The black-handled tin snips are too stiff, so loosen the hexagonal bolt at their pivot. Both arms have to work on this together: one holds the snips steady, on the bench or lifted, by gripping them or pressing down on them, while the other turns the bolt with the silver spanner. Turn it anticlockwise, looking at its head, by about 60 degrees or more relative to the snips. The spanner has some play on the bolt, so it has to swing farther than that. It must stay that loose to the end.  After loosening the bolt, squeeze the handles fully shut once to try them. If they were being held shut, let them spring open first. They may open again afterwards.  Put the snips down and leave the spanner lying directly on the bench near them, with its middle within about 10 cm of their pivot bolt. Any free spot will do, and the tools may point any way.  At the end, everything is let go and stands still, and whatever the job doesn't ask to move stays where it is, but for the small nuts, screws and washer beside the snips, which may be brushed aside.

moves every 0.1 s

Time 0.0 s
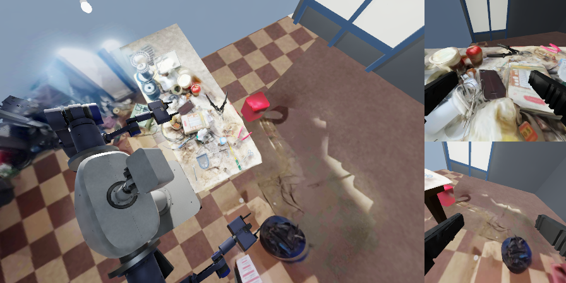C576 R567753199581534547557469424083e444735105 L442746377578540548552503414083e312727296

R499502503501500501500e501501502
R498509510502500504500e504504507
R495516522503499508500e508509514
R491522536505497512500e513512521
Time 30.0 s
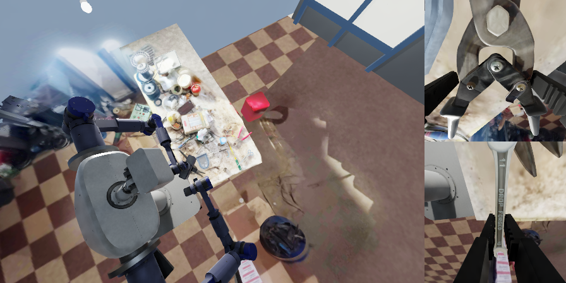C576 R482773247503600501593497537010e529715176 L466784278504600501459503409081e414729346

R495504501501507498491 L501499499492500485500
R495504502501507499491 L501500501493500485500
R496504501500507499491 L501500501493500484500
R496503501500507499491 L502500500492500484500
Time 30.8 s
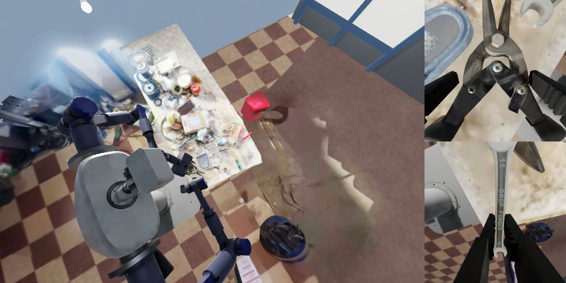C576 R479776248507600501599493515010e523720177 L468783277550584479459501409081e384734364

R498501500500504499491 L500501501496500491500
R498501500500504499491 L499501501496500492500
R498502501501506499491 L501499500494500488500
R498502501501504499491 L500500500496500491500
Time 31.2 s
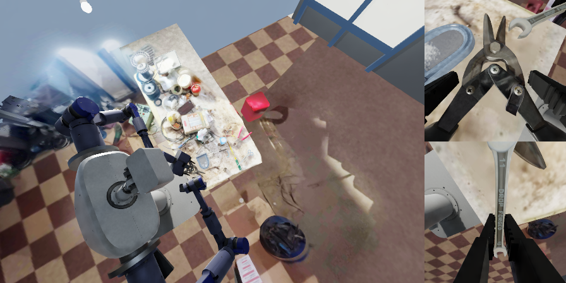C576 R478777248509600501599491508010e521721178 L468783276562574472459500409081e371734367

R498502501500504499491 L500500500496500491500
R497502501500506499491 L500500500494500488500
R498502500500505500491 L499500500496501491500
R498502500500505500491 L499501500499501497460
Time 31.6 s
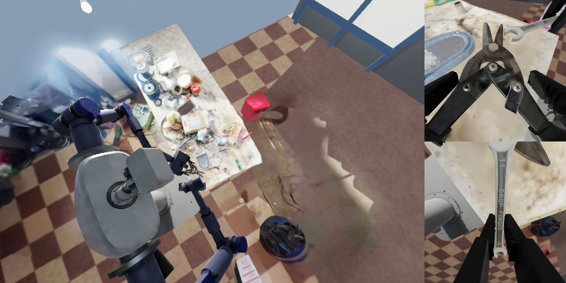C576 R477778248510600501600490500010e519723178 L468782276570563467458500409075e361734368

R498502500501506499491 L500500500500500499460
R498501500501504499491 L500500500500500500460
R499502501500504499491 L500501501500500500460
R498502501500506499491 L500500500500500500460
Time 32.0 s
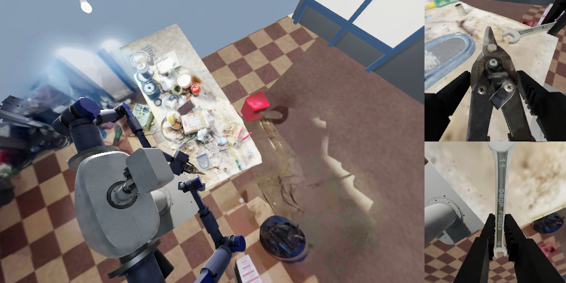C576 R476779249511599501599489492010e518724179 L468782276571562467458499409051e361734368

R497502501500507499491 L500500500500500500460
R498502500500507499491 L500500500500500500460
R498502500501507499491
R498502501501508498491
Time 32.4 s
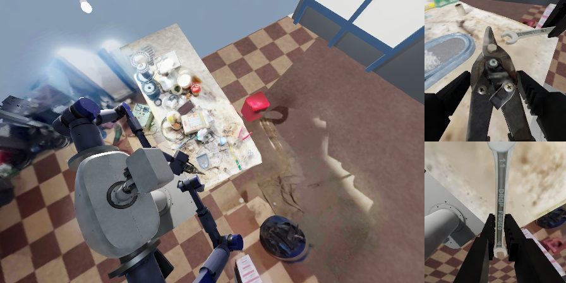C576 R475780249513599500597487481010e515726179 L468782276571562467458499409051e361734368

R499501500500504499491
hold
hold
hold
R500501502
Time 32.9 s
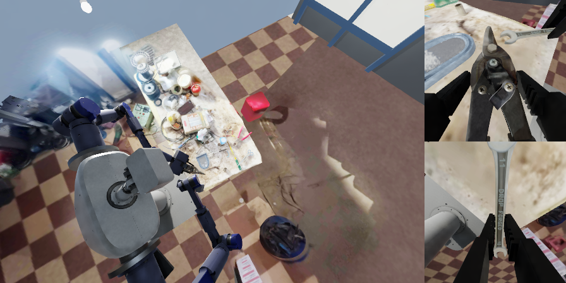C576 R475780249514599500597487479010e514726180 L468782276571562467458499409051e361734368

R500501503
R500501502500499500491
R500501503
R500501504500498500491
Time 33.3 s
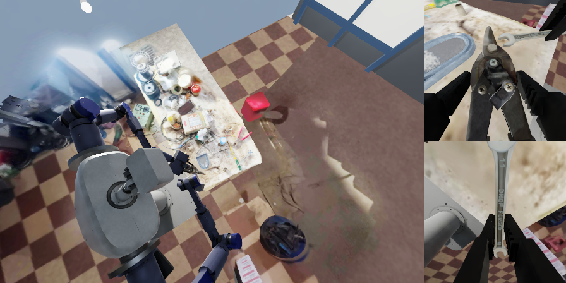C576 R475780250513599500597487480010e514726180 L468782276571562467458499409051e361734368

R500501502
R500501502
R500501504
R500500503
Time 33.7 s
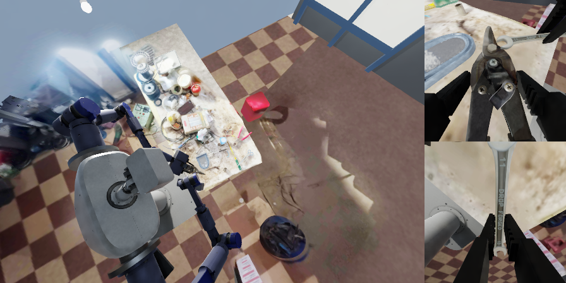C576 R475781251513599499597487481010e513726181 L468782276571562467458499409051e361734368

R500500503
R500500503
R500500502
R500500503
